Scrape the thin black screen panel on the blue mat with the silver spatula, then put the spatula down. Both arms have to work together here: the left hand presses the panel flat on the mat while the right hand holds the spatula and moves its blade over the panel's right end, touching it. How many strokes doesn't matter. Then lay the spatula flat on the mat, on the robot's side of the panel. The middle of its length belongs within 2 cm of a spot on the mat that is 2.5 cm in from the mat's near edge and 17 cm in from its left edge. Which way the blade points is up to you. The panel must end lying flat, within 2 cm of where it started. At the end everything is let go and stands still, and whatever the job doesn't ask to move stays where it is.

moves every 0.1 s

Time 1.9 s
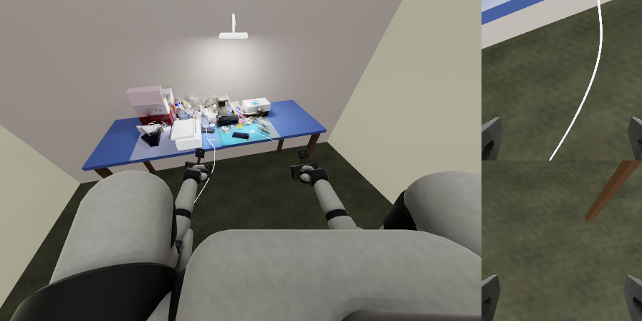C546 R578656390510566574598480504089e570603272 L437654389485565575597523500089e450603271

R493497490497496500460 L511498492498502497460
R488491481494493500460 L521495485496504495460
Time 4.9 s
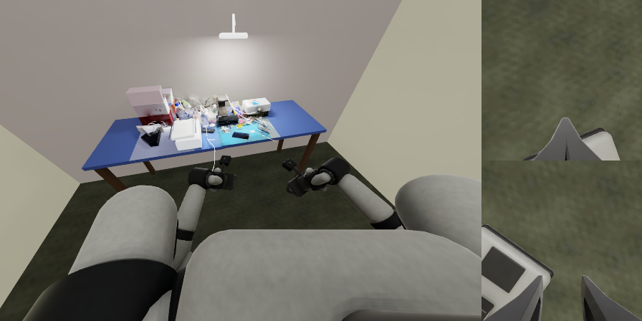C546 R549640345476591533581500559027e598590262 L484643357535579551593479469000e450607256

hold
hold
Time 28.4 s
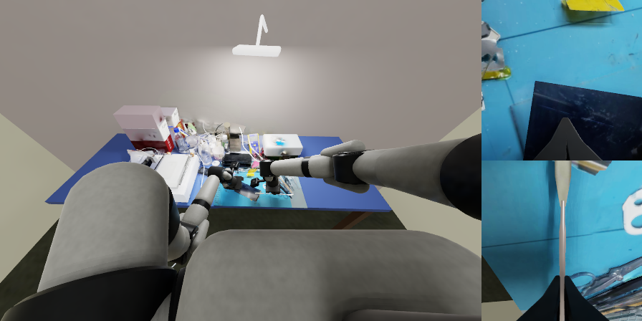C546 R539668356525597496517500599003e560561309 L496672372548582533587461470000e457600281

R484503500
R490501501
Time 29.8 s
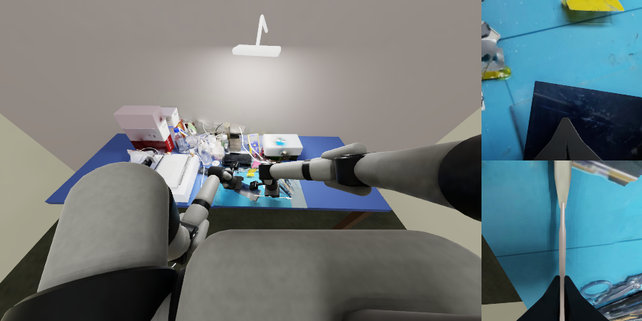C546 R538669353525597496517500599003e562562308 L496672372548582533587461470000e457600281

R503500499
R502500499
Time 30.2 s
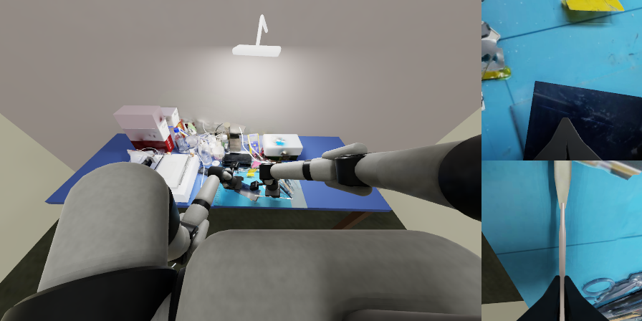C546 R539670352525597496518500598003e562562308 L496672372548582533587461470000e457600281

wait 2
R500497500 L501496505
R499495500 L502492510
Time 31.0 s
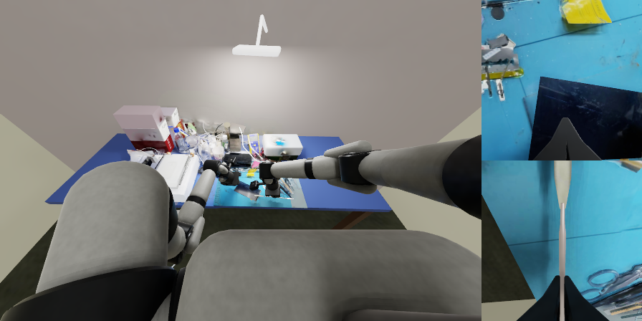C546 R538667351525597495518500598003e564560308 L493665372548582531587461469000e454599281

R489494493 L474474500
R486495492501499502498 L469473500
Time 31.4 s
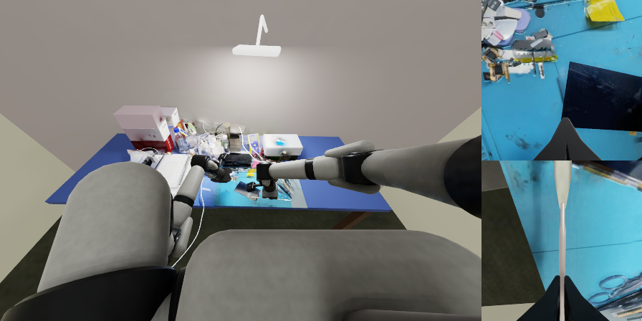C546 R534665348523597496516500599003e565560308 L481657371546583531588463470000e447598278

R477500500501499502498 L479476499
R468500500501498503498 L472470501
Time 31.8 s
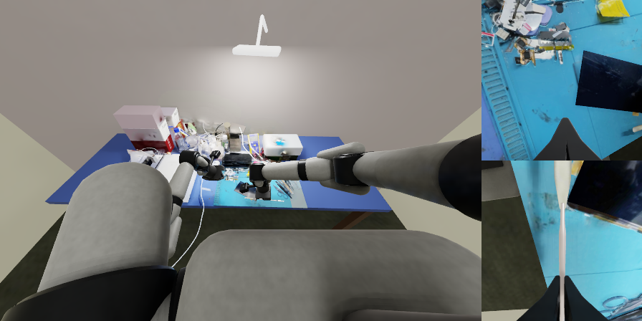C546 R525665347520598497515500599003e560562308 L473650369546583531588462471000e441596276

R474500502501499503498 L480474500
R469501501501498503498 L472469502e475485499
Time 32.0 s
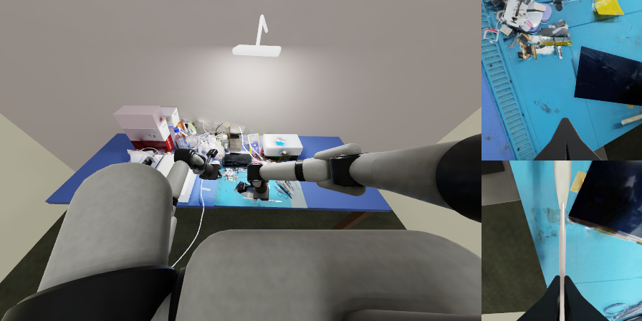C546 R521666346519598497515501599003e558563308 L469646368548582530587460470000e438594276

R475499502501498503498 L482479502e481487501
R473499502501499503498 L485481504502500501540
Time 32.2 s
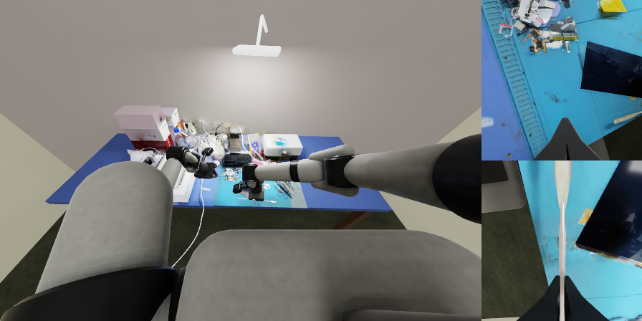C546 R517666346517598497513501599003e556564308 L465644367547583530587461471000e434592275

R472500502501499503498 L485480503502500500540
R469500500501498503498 L485479503502500500535
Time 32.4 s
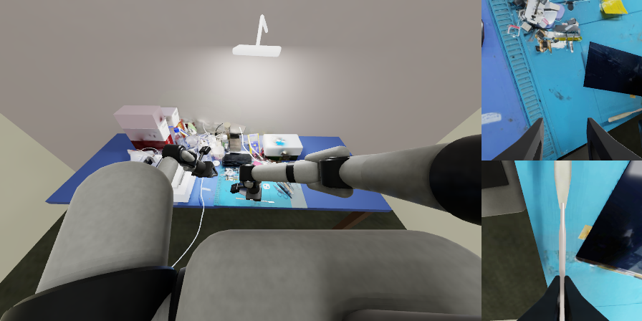C546 R512667346516599497513501599003e553565308 L461641367547583531588461471036e432591275

R477499501501498503498 L491484503501500499515
R483503503501499502498 L499489504
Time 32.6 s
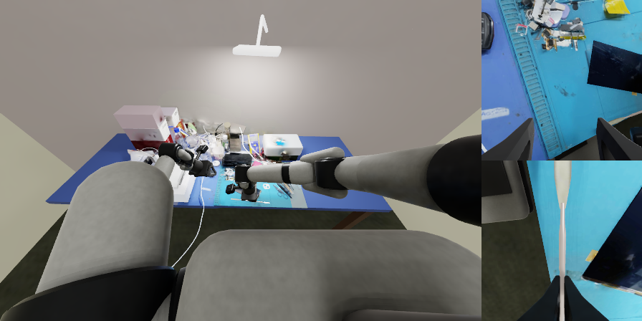C546 R508666345514599497512501599003e551565308 L460640367547583531588461471044e431590274

R487507504502499502498 L502491504e493492503
R488508502501498502498 L502491504e493492503
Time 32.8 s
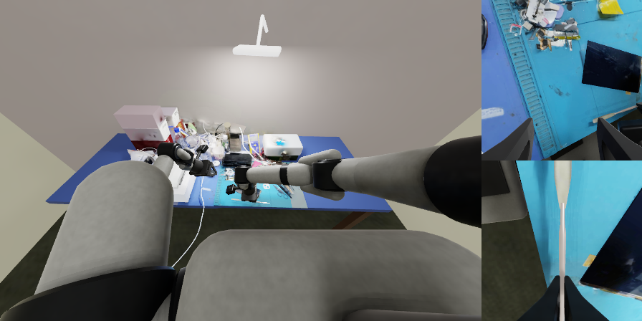C546 R508669346514599498513501599003e549567308 L461639367549582530587459471045e430589275

R485505502501498503498 L498493506
R486503503501498502498 L500493506
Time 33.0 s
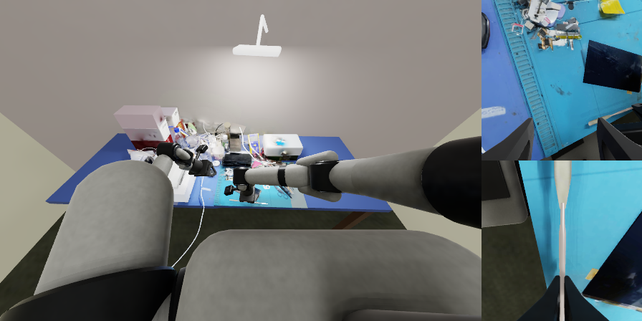C546 R506670345513599498512500599003e548567307 L460639367548582530587460471045e429588275

R491505502 L501493506
R493505502 L500494504
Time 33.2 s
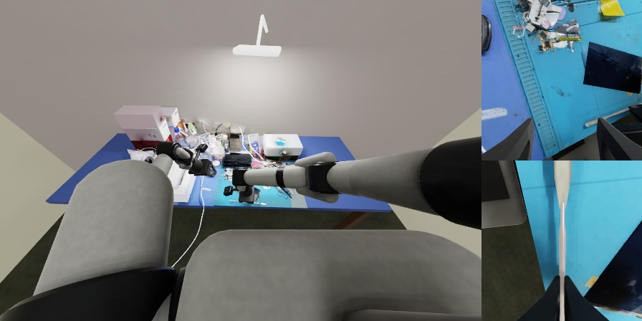C546 R505671346513599498512500599003e547568307 L460638368548582531587460471045e429588275

R494504502 L500497503e494493501
R494503503 L501498502e493493501
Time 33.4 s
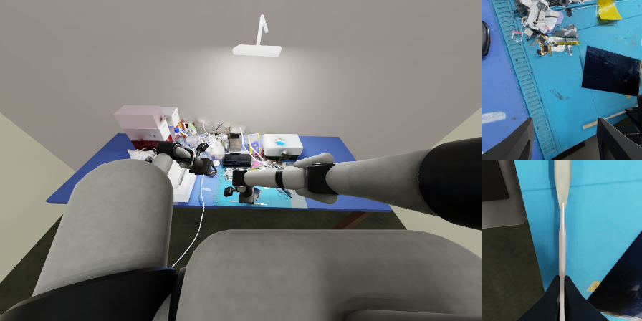C546 R505672346514599498512500599003e546569307 L461637368548582532587460470045e428587275

R494502503 L498499500
R494501502
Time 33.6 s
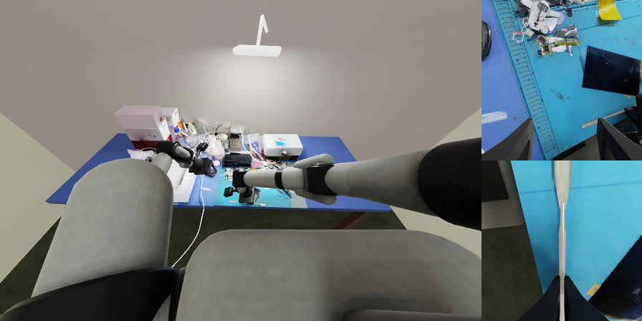C546 R505673346514599498512500599003e546569306 L460637368548582531587461470045e428587276

R494499502
R494499502
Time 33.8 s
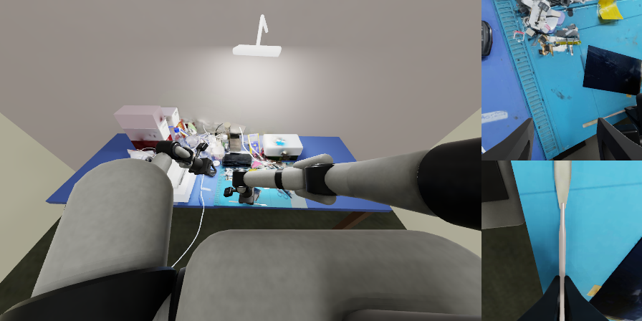C546 R505673346514599498512500599003e545569306 L460637368548582531587461470045e428586275

R494499502
R495499502
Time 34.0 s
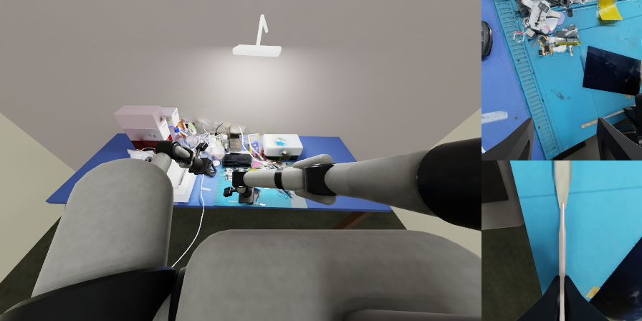C546 R504673346513599499511500599003e545569306 L460637368548582532587461470045e428586275

R496499501
R498499501
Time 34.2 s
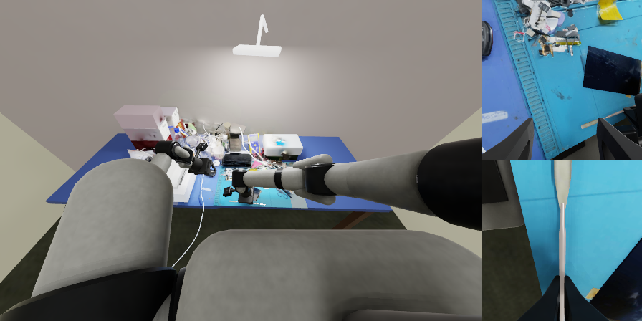C546 R504673346513599499511500599003e545569306 L460637368548582532587461470045e428586275

R498499501
hold
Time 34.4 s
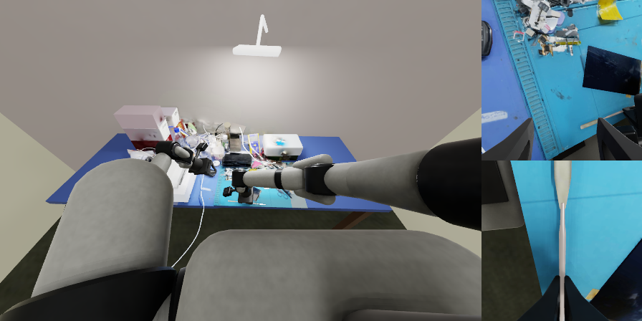C546 R504673346512599499511500599003e545569306 L460637368548582532587460470045e427586275

hold
hold
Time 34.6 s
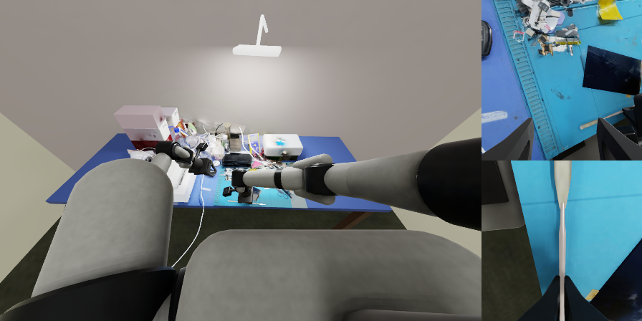C546 R503673346512599499511500599003e545569306 L460637368548582532587460470045e427586275

hold
R500500501500500500514
R501500501500500500511
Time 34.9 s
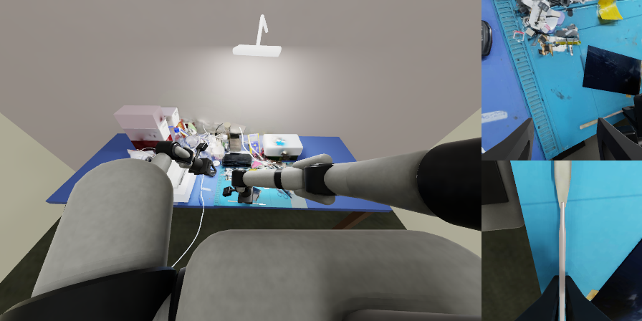C546 R503673346512599499511500599009e545569306 L460637368548582532587460470045e427586275

R501500500500501500508
hold
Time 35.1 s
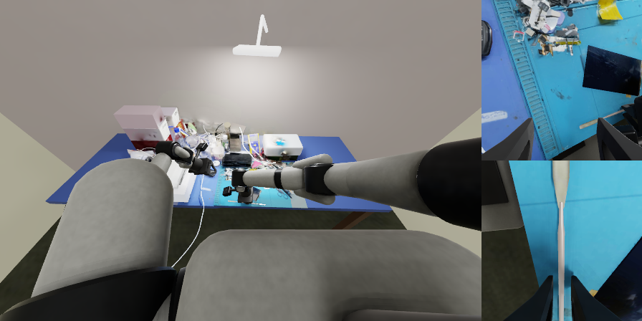C546 R503673346512599499511500599013e545569306 L460637368548582532587460470045e427586275

hold
hold
R501492499
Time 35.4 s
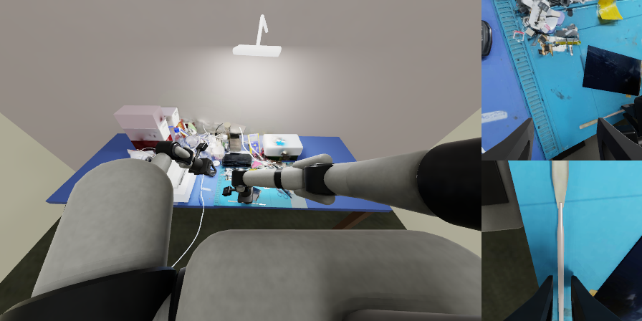C546 R503672346512599498511500599013e545569307 L460637368548582532587460470045e427586275

R501483500
R506469500501500506528
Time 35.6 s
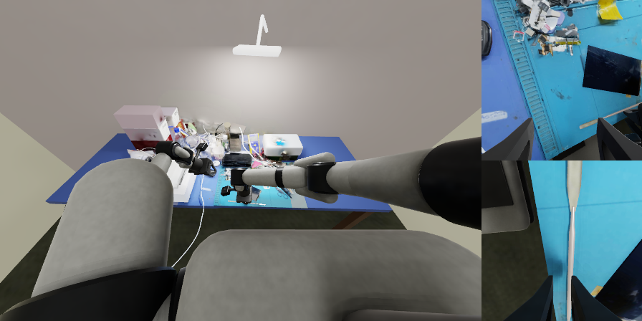C546 R501668344508600498510501599019e549567307 L460637368548582532587460470045e427586275

R515458503503500512528
R531458503503502513516
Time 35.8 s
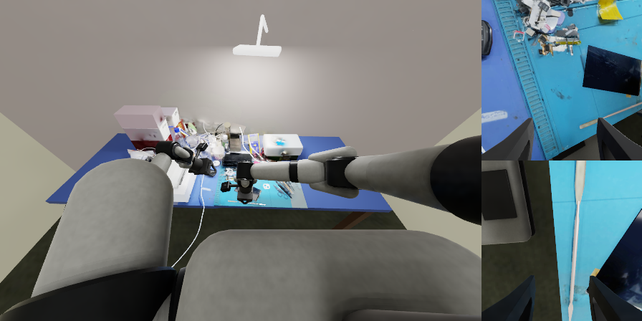C546 R502659344497600499509501600039e561564308 L460637368548582532587460470045e427586275

R539462504502503512500
R534471501501502510500
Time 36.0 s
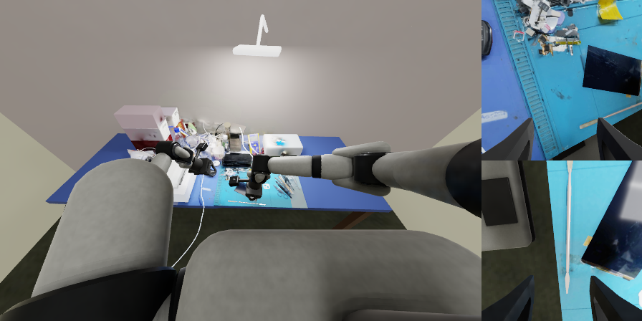C546 R509652344489599500511501599040e573559306 L460637368548582532587460470045e427586275

R525476501502501509500
R514487501501501505500
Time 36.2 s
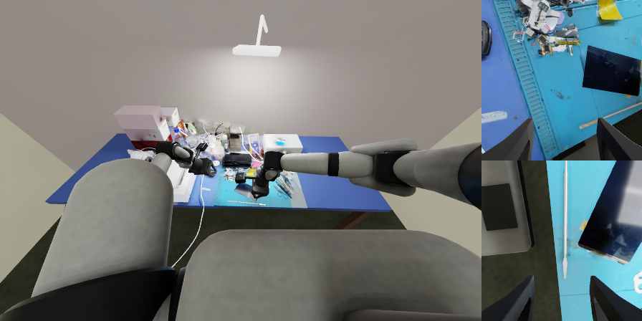C546 R513648344484599501511500599040e580556304 L460637368548582532587460470045e427586275

R506495501
hold
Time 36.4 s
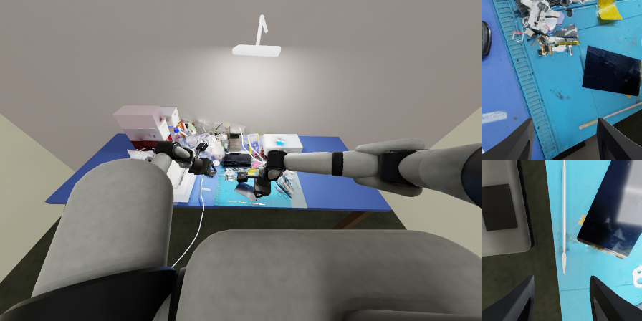C546 R514647344483599502511500599040e581555304 L460637368548582532587460470045e427586275

hold
hold
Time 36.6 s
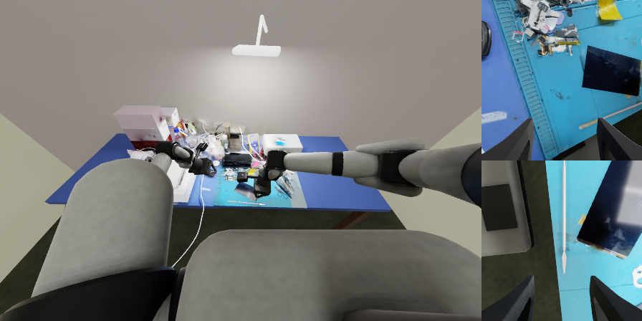C546 R514647344483599501511500599040e581555304 L460637368548582532587460470045e427586275

hold
hold
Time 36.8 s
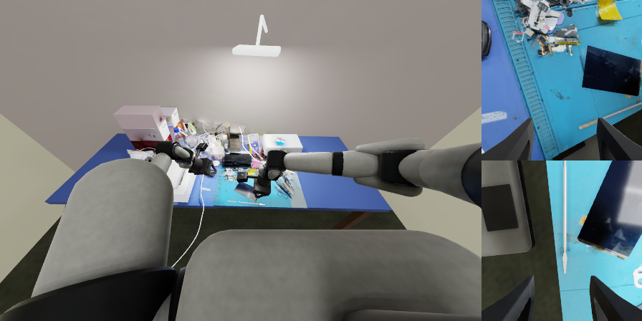C546 R514647344483599501511501599040e581555304 L460637368548582532587460470045e427586275

hold
hold
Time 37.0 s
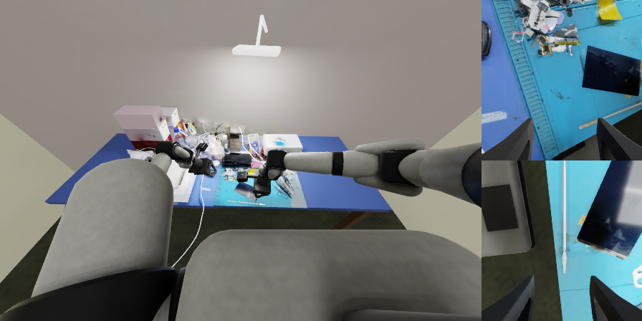C546 R514647344483599501511501599040e581555304 L460637368548582532587460470045e427586275

hold
hold
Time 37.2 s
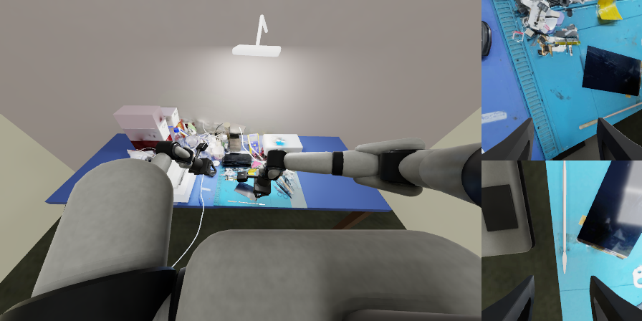C546 R514647344483599501511501599040e581555304 L460637368548582532587460470045e427586275

hold
hold
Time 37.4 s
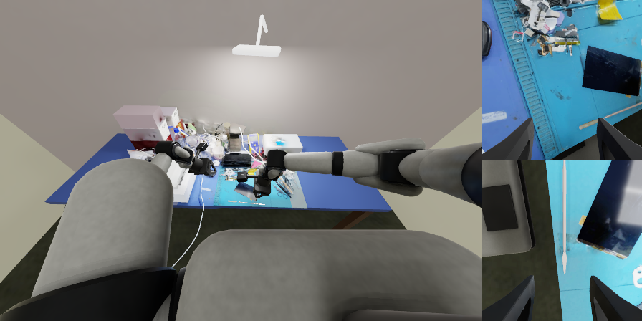C546 R514647344483599501511501599040e581555304 L460637368548582532587460470045e427586275

hold
hold
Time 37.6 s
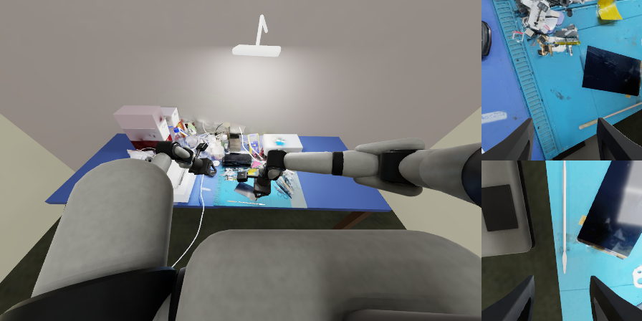C546 R514647344483599501511501599040e581555304 L460637368548582532587460470045e427586275

done
